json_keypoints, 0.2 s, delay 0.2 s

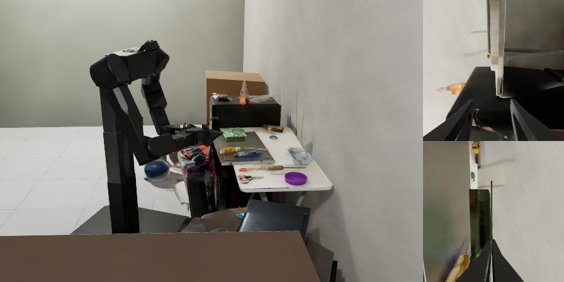R 363 193 211, 73 68 -1, 0 1 100, 1. L 169 388 128, 94 35 0, 0 0 -100, 44. Camera 1000 -1660 884, -33 88 -34, 94 35 0
{"right": {"points": [275.7, 111.4, 211.7, 363.4, 193.2, 200.4, 363.4, 193.4, 221.6]}, "left": {"points": [56.3, 346.4, 127.7, 169.0, 388.1, 96.3, 168.7, 388.0, 160.0]}}

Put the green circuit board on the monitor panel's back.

{"right": {"points": [258.8, 157.4, 209.2, 338.0, 247.6, 199.7, 337.8, 247.6, 219.7]}, "left": {"points": [56.4, 346.3, 127.8, 169.0, 388.0, 95.5, 168.8, 387.9, 160.8]}}
